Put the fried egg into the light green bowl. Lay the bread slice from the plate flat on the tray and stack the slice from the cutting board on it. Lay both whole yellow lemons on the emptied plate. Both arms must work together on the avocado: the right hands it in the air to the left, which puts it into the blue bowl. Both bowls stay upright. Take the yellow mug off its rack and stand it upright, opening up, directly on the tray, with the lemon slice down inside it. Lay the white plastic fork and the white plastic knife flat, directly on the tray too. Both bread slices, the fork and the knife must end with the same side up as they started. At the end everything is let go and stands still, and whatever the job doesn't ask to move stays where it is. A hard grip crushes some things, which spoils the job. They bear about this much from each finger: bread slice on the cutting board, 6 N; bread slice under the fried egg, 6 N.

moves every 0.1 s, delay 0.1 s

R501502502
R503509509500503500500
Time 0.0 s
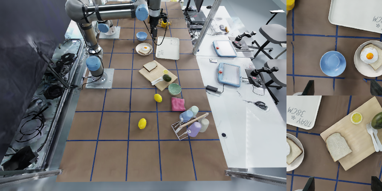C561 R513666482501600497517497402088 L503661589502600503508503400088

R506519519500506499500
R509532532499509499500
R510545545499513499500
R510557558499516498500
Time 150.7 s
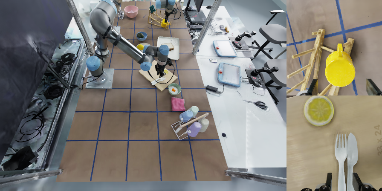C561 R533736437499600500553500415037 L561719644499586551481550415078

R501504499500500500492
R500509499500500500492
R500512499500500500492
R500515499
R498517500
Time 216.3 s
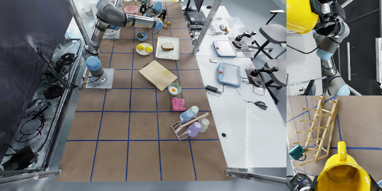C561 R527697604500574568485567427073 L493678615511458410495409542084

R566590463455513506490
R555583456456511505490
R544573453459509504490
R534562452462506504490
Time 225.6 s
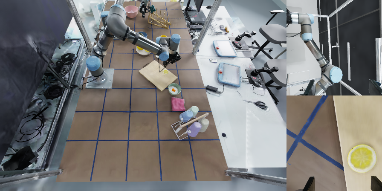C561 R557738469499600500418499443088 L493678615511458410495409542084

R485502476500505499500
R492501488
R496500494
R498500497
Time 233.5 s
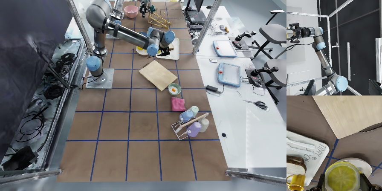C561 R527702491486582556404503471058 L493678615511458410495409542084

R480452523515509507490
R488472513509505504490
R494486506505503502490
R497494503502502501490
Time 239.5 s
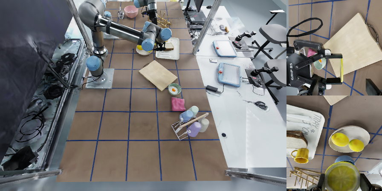C561 R521687498486571569402500481058 L519675507514570430486571569069

L502515489501500500467
L502514490501500500482
L502512492500500500484
L502510492500500500488
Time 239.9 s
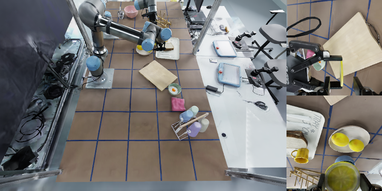C561 R521687498486571569402500481058 L520679504514571431486571569037

L502509493500500500495
L502509493
L502509494
L502509494
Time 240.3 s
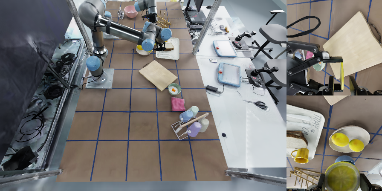C561 R521687498486571569402500481058 L520680503514571431486571569028

L502508495
L502507495
L502506496
L502506496
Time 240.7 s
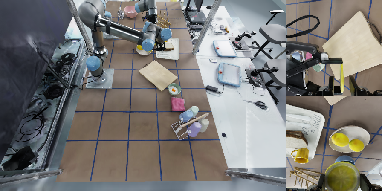C561 R521687498486571569402500481058 L520682501514571431486571569028

L502505497
L501504497
L501504497
L501504497
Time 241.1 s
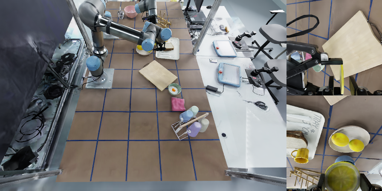C561 R521687498486571569402500481058 L520683501514571431486571569028

L501504497
L501505497
L502505497
L502505497
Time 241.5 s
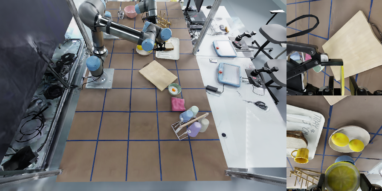C561 R521687498486571569402500481058 L521683500514571431486571569028

L502505497
L501504497
L501504498
L501504498
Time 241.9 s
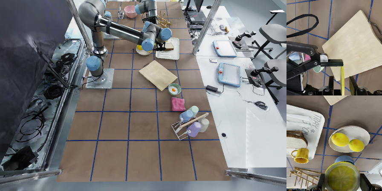C561 R521687498486571569402500481058 L521684499514571431486571569028

L501503499
L501503499
L501502500
L501502500
L501502500
L501502500
L501502500
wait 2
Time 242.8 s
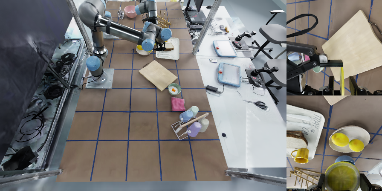C561 R521687498486571569402500481058 L521685499514571431486571569028

L500500500500500501472
L500500500500500500472
L500500500500500500472
hold
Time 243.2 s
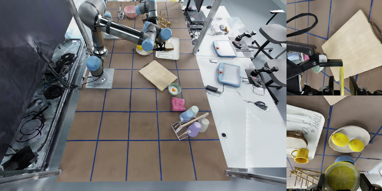C561 R521687498486571569402500481058 L521685499514571431486571569024

L499500500500500500480
L499499500500500500495
hold
hold
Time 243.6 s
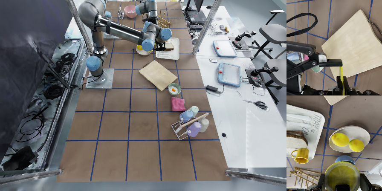C561 R521687498486571569402500481058 L521685499514571431486571569004

R500499499500500500523
R500499499500500500523
R501494495500500500523
R502490491500500500523
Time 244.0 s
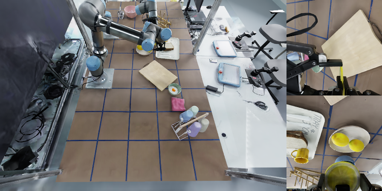C561 R521687498486571569402500481058 L521685499514571431486571569004

R503486487500500500517
R504484484
R504482483
R504481482
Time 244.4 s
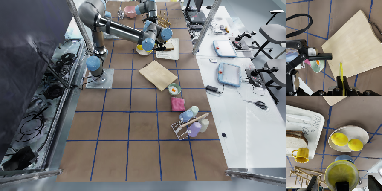C561 R521685495486571569402499481081 L521685499514571431486571569004

R504481482
R504481481
R503484485
R502488489
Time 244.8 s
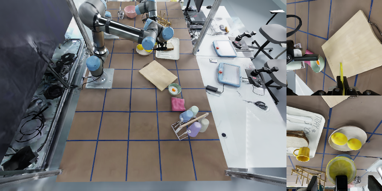C561 R522681491486571569402499481081 L521685499514571431486571569004

R501492493
R501495496
R501496497
R501497498
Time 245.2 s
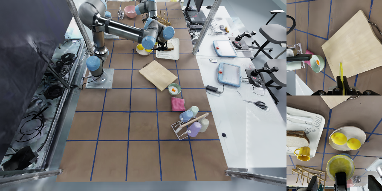C561 R523679490486571569402499481081 L521685499514571431486571569004

hold
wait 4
L509506509502498501496
L530522535508491503496
L556544575516483506496
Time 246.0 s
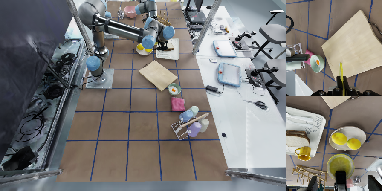C561 R523678489486571569402500481081 L521685499514571431486571569004

L579565622524474510496
L568557608521478509496
L549542584516483507496
L550549607519480510496
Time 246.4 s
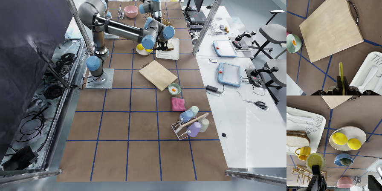C561 R523678489486571569402500481081 L536697521520582446470558576004

L552558638524476512496
L543550621521479511496
L531537593516485508496
L526538604517484510496
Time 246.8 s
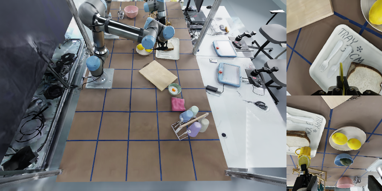C561 R523678489486571569402500481081 L548709548520591463453542577004

L521537610518483511496
L517534604517484510496
L511526580513488508496
L506516551508493505496
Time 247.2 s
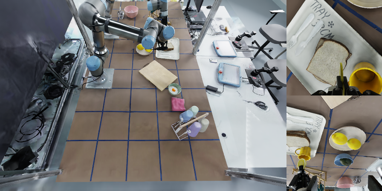C561 R523678489486571569402500481081 L553718572516596479440527575004

L503509528504496503496
L501504514502498502496
L501502507
L501501503
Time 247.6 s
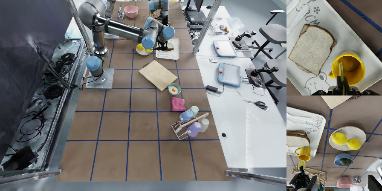C561 R523678489486571569402500481081 L554721581514598484436521574004

hold
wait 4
L499506501
L499512501
L499517501
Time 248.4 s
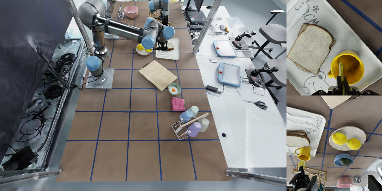C561 R523678489486571569402500481081 L554721582513598485435520573004

L499521501
L499522500
L499521500
L499520500
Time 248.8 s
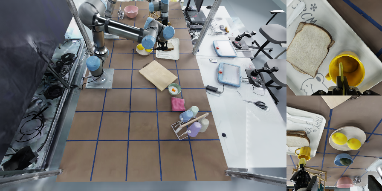C561 R523678489486571569402500481081 L554725582513598485435520573004

L499517500
L499515500
L499514500
L499513500
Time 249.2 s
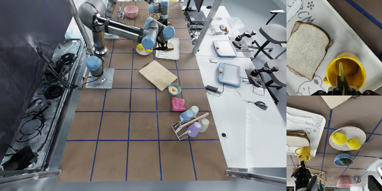C561 R523678489486571569402500481081 L554729582513598485435520573004

L499513500
L499512500
L499511500
L499510500
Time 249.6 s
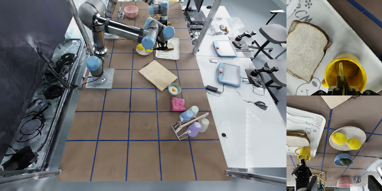C561 R523678489486571569402500481081 L554732582513598485435520573004

L499509500
L499508501
L499507501
L499506501
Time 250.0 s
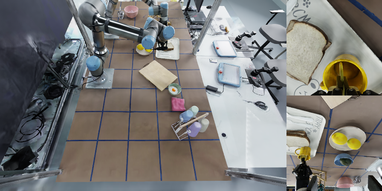C561 R523678489486571569402500481081 L554735582513598485435520573004

L499506500
L499505500
L499505500
L499505500
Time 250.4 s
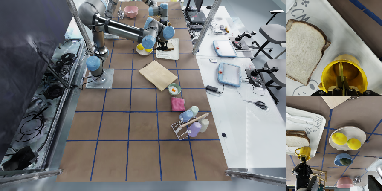C561 R523678489486571569402500481081 L554736582513598485435520573004

L499505500
L499505500
L499505500
L499505500
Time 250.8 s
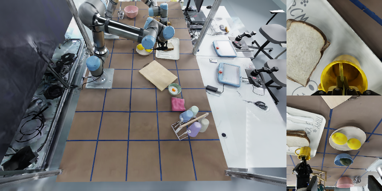C561 R523678489486571569402500481081 L554737582513598485435520573004

L499505500
L499505500
L499504500
L500503500
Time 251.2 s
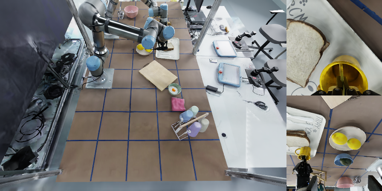C561 R523678489486571569402500481081 L554738582513598485435520573004

L500502500
hold
hold
hold
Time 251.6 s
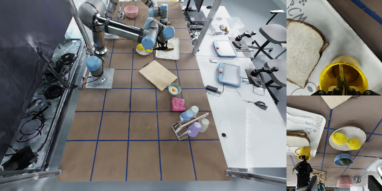C561 R523678489486571569402500481081 L554738582513598485435520573004

hold
L500499500500500499518
L499499500500500500518
L499493500500500500518
L499487500500500500518
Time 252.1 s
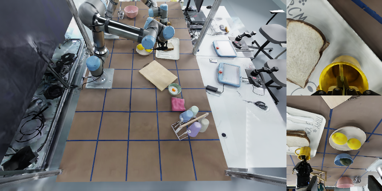C561 R523678489486571569402500481081 L554738582513598485435520573006

L499481500500500500513
L500475500
L500473500
L500472500
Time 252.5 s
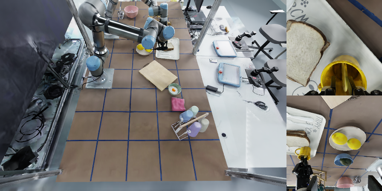C561 R523678489486571569402500481081 L553735582513598485435520573022

L500472500
L501477500
L501477500
L501476500
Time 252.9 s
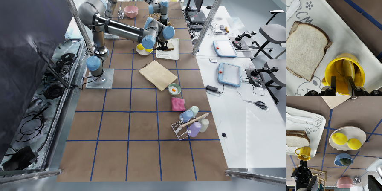C561 R523678489486571569402500481081 L553730582513598485435520573022

L500475500
L500473500
L500473500
L500472500
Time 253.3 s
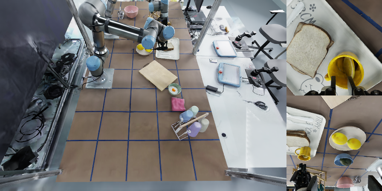C561 R523678489486571569402500481081 L553724582513598485435520573022

L500472500
L500475500
L500481500
L500487500
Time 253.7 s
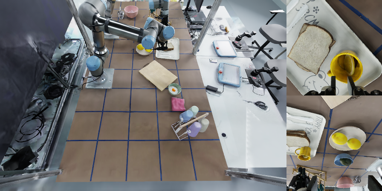C561 R523678489486571569402500481081 L553719582513598485435520573022

L500492500
L500494500
L500496500
L500498500
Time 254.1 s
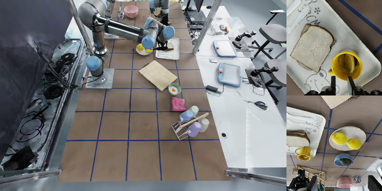C561 R523678489486571569402500481081 L553716582513598485435520573022

hold
hold
hold
hold
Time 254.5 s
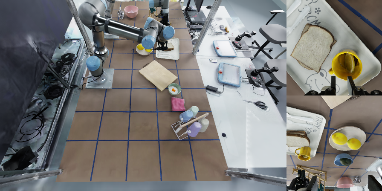C561 R523678489486571569402500481081 L553716582513598485435520573022

hold
hold
hold
hold
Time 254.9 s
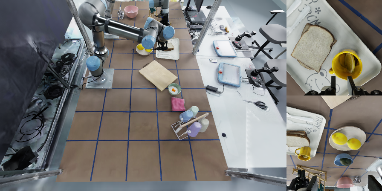C561 R523678489486571569402500481081 L554716582514598485435520573022

hold
hold
hold
hold
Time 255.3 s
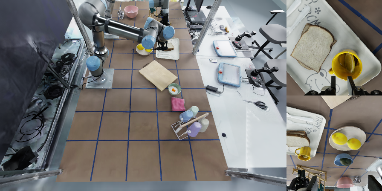C561 R523678489486571569402500481081 L553716582514598485435520573022

hold
hold
hold
hold
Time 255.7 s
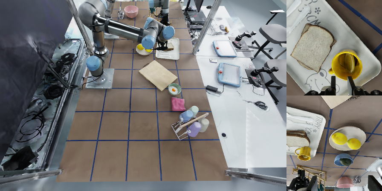C561 R523678489486571569402500481081 L553716582514598485435520573022

done
